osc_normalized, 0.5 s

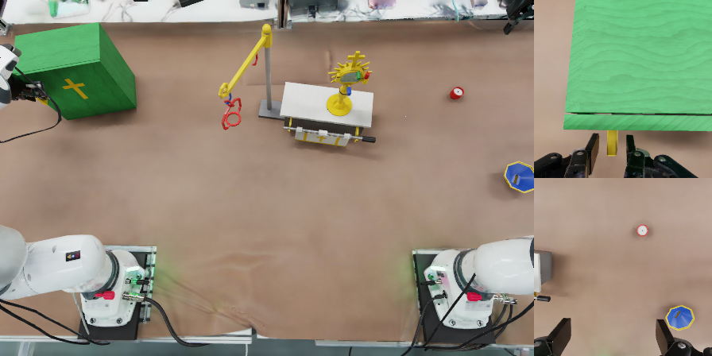R 537 -582 416, -10 5 -99, -6 -100 -4, 85. L 529 773 190, 31 6 -95, 19 -98 0, 30. Camera -38 26 1051, 32 2 -95, 0 -100 -2

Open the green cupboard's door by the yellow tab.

[0.000, 0.000, 0.000, 0.000, 0.000, 0.000, -1.00, 0.017, 0.004, -0.061, 0.000, 0.000, 0.000, 0.30]
